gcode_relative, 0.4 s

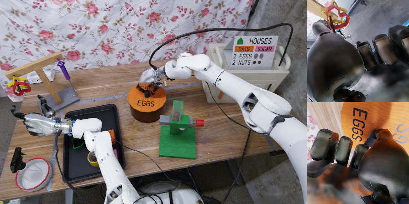R 676 26 130, 1 0 -100, -69 -73 0, 24, tips 2 -154 238, 2 -189 240, 9 -149 145, 31 -153 139, 49 -153 126. L 602 520 249, 89 45 0, -45 89 0, 83, tips -43 126 229, -45 224 226, -17 158 128, 3 162 122, 21 171 111. Camera 48 100 885, 60 -10 -80, -16 -99 0

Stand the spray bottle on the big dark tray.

T1 G91 G1 X-8.0 Y-37.0 Z29.0 A-0.2 B0.1 C-2.2 S0.0
T2 G91 G1 X0.0 Y0.0 Z0.0 A0.0 B0.0 C0.0 S85.6
